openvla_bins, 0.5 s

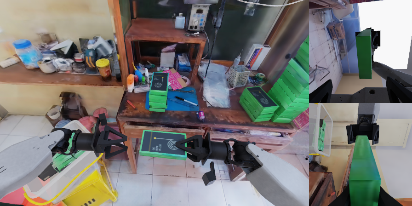R 80 143 503, -99 -9 8, 0 -68 -73, 25. L -103 137 514, 99 7 9, 11 -62 -77, 71. Base. Camera 629, 1 -68 -73

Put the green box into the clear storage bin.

121 129 125 128 124 125 54 134 131 123 113 149 127 201 128 128 128
